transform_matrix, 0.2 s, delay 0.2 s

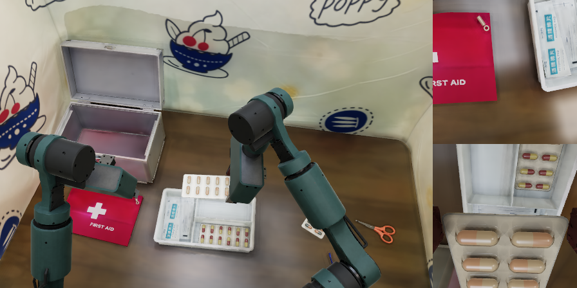R 483 -61 180, 1 24 -97, -100 0 -1, 58. L 458 183 189, 28 -19 -94, -23 -97 12, 79. Camera 63 -44 924, 58 2 -82, 4 -100 0
right matrix: 0.005 -1.000 0.009 0.483 -0.972 -0.003 0.236 -0.061 -0.236 -0.010 -0.972 0.180; gripper: 0.058
left matrix: 0.931 -0.230 0.283 0.458 -0.182 -0.966 -0.185 0.183 0.316 0.121 -0.941 0.189; gripper: 0.079

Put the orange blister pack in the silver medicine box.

right matrix: 0.007 -1.000 0.006 0.482 -0.972 -0.005 0.237 -0.061 -0.237 -0.008 -0.972 0.179; gripper: 0.052
left matrix: 0.904 -0.322 0.280 0.465 -0.272 -0.941 -0.204 0.170 0.329 0.108 -0.938 0.192
